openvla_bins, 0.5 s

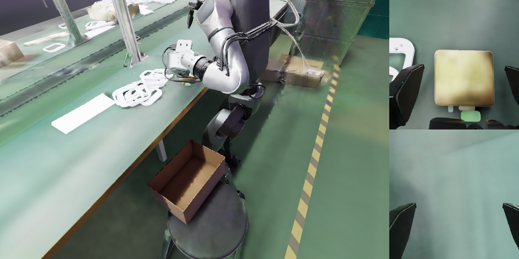R 11 -449 861, -28 90 34, -79 -42 44, 81. L -26 -218 743, 17 -12 98, 98 12 -15, 82. Camera 424, -4 -68 -73

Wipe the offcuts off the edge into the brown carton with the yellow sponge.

128 128 128 128 128 128 255 129 131 133 128 128 128 255
